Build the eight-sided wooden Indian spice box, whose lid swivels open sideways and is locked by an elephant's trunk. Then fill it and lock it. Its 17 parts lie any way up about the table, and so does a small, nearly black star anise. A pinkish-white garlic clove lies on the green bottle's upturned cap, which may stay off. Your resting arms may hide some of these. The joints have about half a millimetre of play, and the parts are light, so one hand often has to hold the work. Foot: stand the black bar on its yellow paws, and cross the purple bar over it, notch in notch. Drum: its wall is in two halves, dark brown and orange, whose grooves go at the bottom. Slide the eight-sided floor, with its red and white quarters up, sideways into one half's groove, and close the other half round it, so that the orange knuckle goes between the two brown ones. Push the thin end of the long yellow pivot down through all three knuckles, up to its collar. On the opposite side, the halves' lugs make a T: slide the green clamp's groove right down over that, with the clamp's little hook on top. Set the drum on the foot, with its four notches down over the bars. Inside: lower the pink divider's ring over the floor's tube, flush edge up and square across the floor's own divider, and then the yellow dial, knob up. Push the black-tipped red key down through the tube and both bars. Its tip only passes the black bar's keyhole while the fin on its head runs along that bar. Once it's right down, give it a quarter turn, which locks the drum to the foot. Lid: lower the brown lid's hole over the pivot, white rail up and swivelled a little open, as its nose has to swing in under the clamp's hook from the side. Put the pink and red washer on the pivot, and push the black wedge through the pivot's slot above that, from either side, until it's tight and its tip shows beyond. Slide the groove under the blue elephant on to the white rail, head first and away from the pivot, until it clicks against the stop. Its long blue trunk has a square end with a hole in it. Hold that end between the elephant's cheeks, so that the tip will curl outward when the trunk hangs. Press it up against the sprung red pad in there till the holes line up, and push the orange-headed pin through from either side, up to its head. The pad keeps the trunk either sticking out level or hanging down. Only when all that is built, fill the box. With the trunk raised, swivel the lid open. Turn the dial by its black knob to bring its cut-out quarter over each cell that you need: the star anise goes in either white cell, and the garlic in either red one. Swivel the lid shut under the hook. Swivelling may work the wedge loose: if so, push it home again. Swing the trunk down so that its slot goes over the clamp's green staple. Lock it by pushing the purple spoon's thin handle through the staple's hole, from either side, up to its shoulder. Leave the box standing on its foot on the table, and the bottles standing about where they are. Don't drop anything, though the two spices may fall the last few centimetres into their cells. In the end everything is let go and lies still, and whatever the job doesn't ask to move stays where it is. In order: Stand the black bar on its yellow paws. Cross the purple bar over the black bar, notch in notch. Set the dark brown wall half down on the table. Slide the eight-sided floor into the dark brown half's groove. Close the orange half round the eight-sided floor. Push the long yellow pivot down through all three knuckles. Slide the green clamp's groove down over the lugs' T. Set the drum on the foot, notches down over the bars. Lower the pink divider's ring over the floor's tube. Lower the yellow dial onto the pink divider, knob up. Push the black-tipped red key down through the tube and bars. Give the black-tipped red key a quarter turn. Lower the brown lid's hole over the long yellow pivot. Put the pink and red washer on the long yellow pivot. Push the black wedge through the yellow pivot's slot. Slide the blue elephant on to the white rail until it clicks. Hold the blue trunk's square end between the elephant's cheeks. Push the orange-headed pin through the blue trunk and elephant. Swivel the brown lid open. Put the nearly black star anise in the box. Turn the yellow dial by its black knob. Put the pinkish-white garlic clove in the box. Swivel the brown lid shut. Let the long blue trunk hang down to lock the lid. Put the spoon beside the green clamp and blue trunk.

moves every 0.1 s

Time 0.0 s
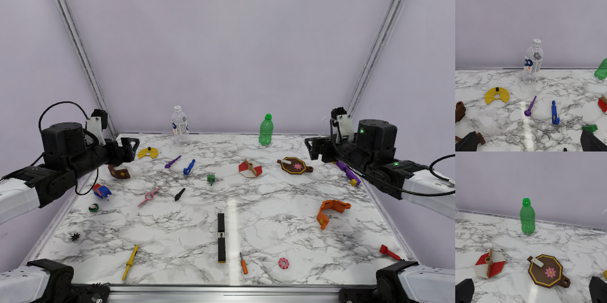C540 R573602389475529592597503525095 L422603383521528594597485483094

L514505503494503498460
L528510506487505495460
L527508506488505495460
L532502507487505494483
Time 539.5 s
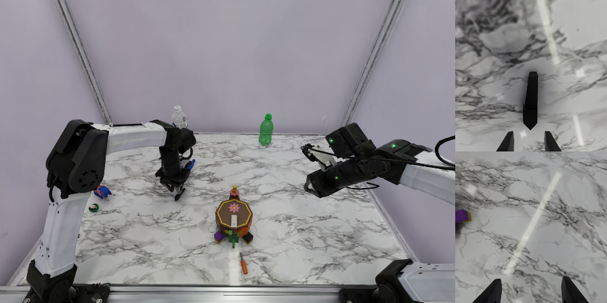C540 R564624360475585547588500547047 L455657380499600497595500468029

L500518500
L500519499
L500520499
L500521499
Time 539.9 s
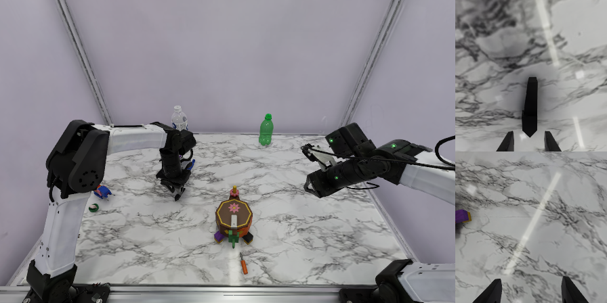C540 R564624360475585547588500547047 L455659381500600498595500468029

L499520498498501502500
L499518498497501502500
L499515498498501502500
L499513499498501502500
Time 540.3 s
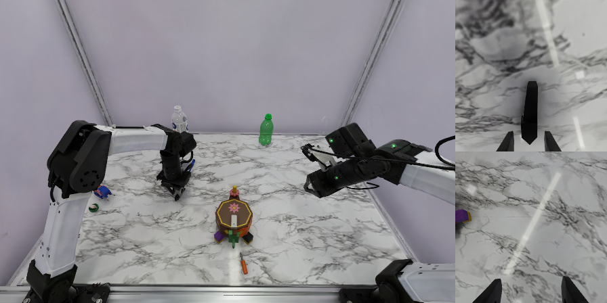C540 R564624360475585547588500547047 L456661381500600498595500468029

L499513498498500502500
L498512498497500502500
L498511498497500502500
L498507498
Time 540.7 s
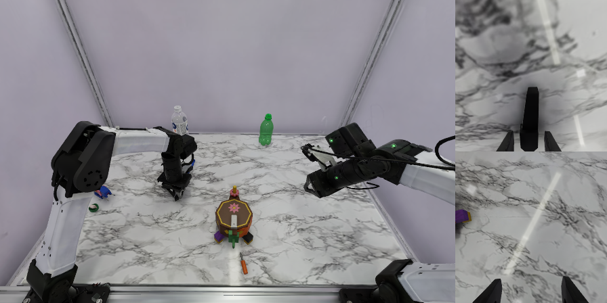C540 R564624360475585547588500547047 L455664380498600496595500468029

L499502500
L500498501
L500497501
L500497501
L500497501
L500497500
L500498500
L500497501
L500498501
L501498501
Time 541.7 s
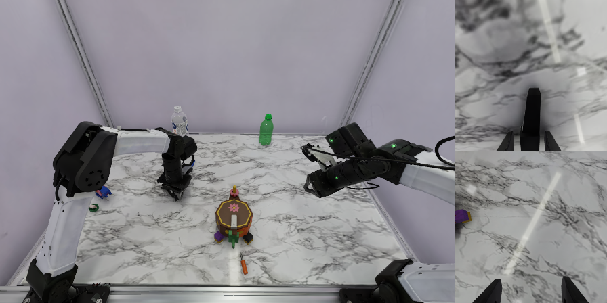C540 R564624360475585547588500547047 L455665380498600495595501468029

L501498501
L501498502
L501498502501500500479
L501498502501500500479
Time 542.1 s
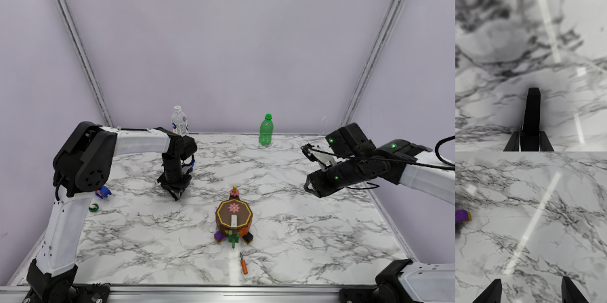C540 R564624360475585547588500547047 L455665380498600495595501468017

L501498501501500500489
L500499501501500500494
L500499501501500500494
L500499501501500500494
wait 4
L499489498
L499478495
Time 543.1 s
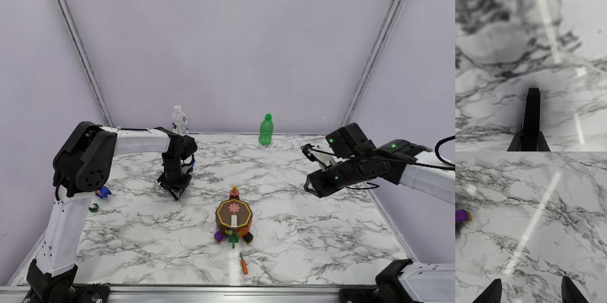C540 R564624360475585547588500547047 L455664380498600495595501468015

L497480491503501499490
L496484488504501499490
L495491487504501499490
L495500488
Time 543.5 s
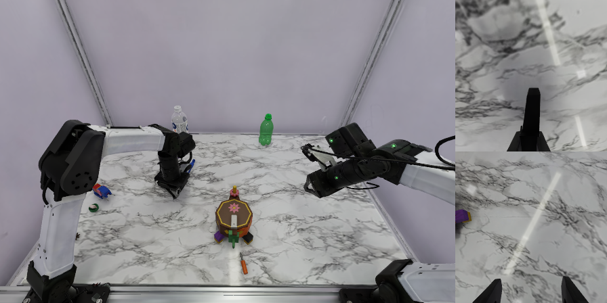C540 R564624360475585547588500547047 L455659377499600498594500467015

L497508493
L497511497
L498511498
L498511498
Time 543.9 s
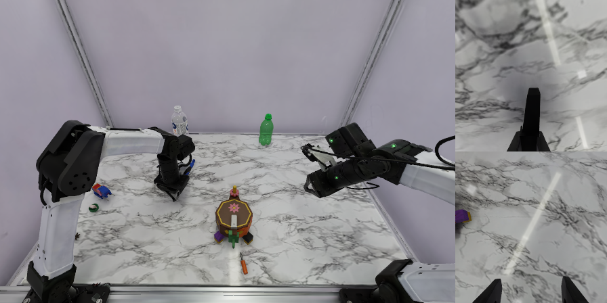C540 R564624360475585547588500547047 L455661376499600499594500466015

L498509498
L497507498
L497507497
L497506496
L496506496
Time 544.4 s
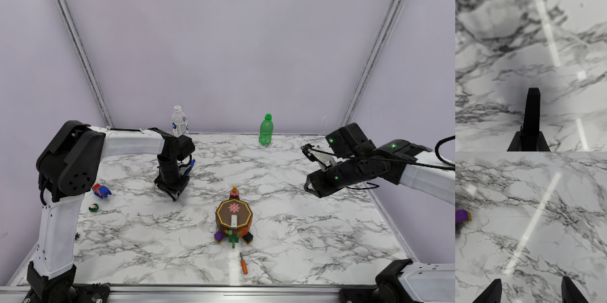C540 R564624360475585547588500547047 L455661376500600500594500466015

L496507496
L497505496
L498503498
hold
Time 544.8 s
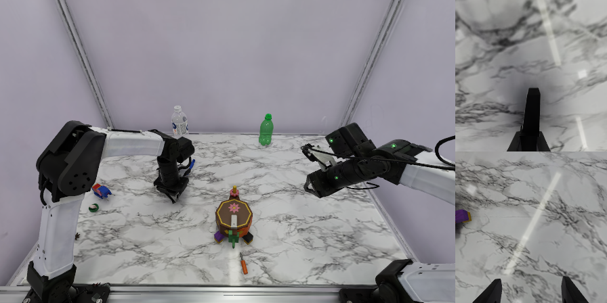C540 R564624360475585547588500547047 L454663375499600499594501467015

hold
hold
hold
hold
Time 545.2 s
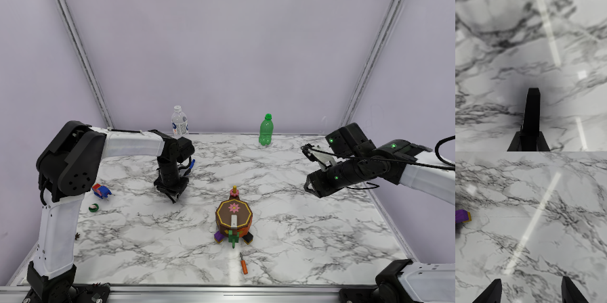C540 R564624360475585547588500547047 L454663375499600499594501467015

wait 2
L500502500
L500504501501500500490
L500507501
L501508501
L501506501
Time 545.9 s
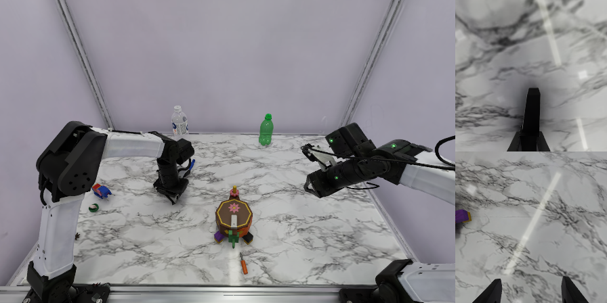C540 R564624360475585547588500547047 L453664375499600499594501467015

L502504501
L501503501
L501502501
L501502500
L501502500
L501502500
L501502500
L500502500
L500502500
L500502500
L500502500
L500502500
L500502500500500501518
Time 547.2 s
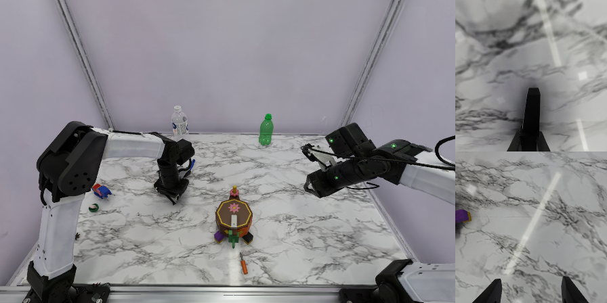C540 R564624360475585547588500547047 L454665375499600500594501467015

L500501500500500501518
L500501501500500501516
hold
hold
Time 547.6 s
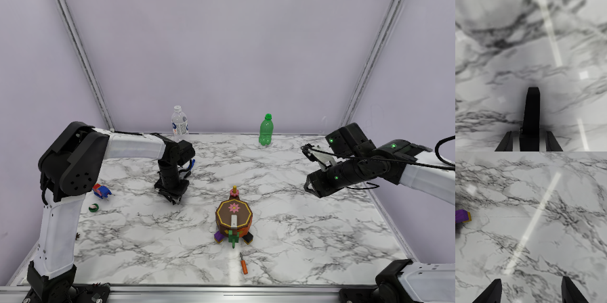C540 R564624360475585547588500547047 L454665375498600500594502467031

L501498502
L501498502
L501497502
L501493502
L501488501
L501482501
L500476501
L502469507500502499500
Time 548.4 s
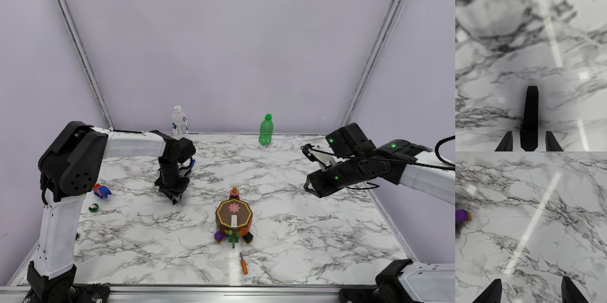C540 R564624360475585547588500547047 L454662376498600500594502467031

L504464514500504499500
L505471514500505499500
L503484509499505500500
L497498502496505501500
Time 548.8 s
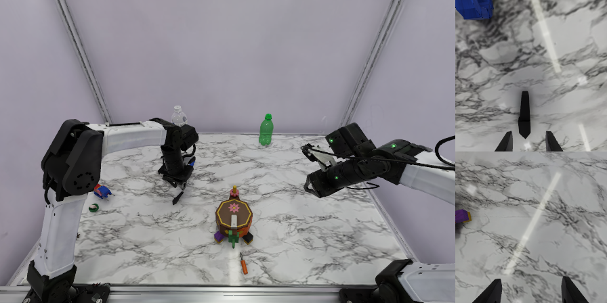C540 R564624360475585547588500547047 L458654382500600504593501464031

L496501501496504502500
L498498505497504500500
L498495507499504500500
L497495505499503499500
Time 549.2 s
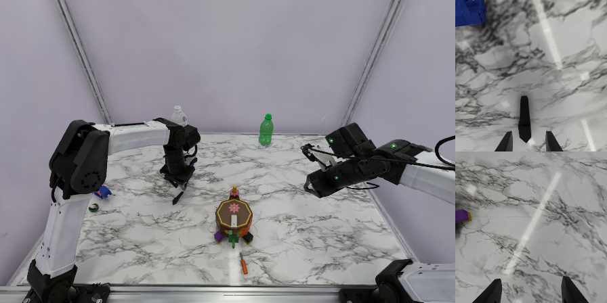C540 R564624360475585547588500547047 L459655383499600503592502461031

L495496502
L494497501
L494497501
L494497501
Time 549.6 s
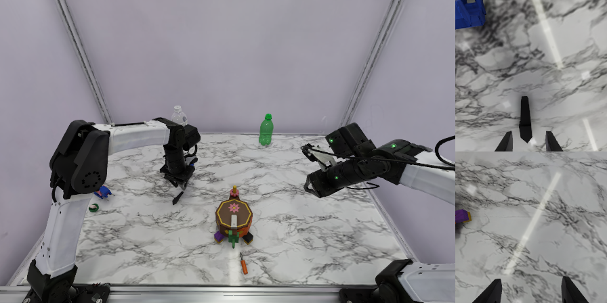C540 R564624360475585547588500547047 L459655383499600502592502460031

L495497501
L498497500
L501497499
L502498499
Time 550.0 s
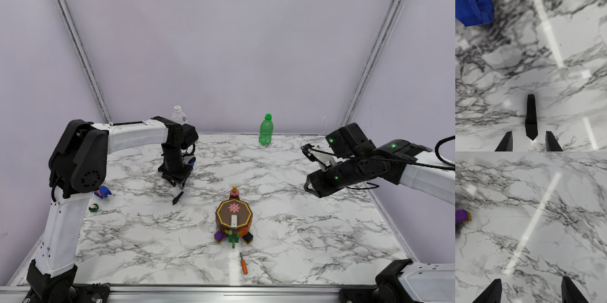C540 R564624360475585547588500547047 L457655384499600501592501460031

L502498499
L502498500
L501498500
L501498500
